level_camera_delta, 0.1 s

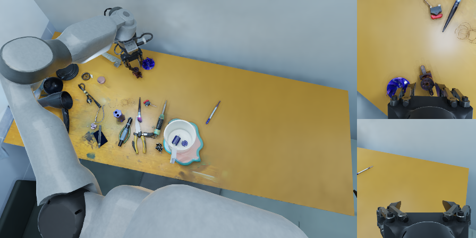R 608 726 5, -18 60 78, 98 4 20, 89. L -199 883 547, 1 100 1, -89 1 -46, 43. Camera 946, 0 95 32, 100 0 0

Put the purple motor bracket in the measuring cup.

L498518498500500501501
